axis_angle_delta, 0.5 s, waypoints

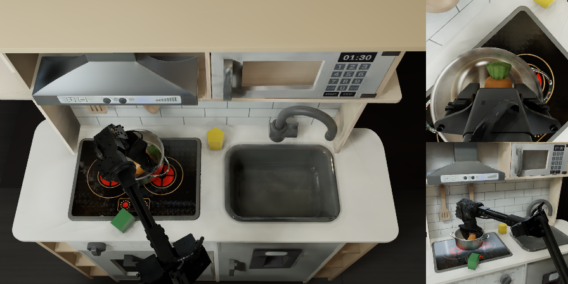R 407 148 34, 18 -25 -95, -72 -69 5, 44. Camera 0 2 869, 46 -1 -89, -6 -100 -2

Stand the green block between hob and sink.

position: -1.1 0.7 4.8; rotation: 0.28 -0.95 -0.11 2.3; gripper: 4.4
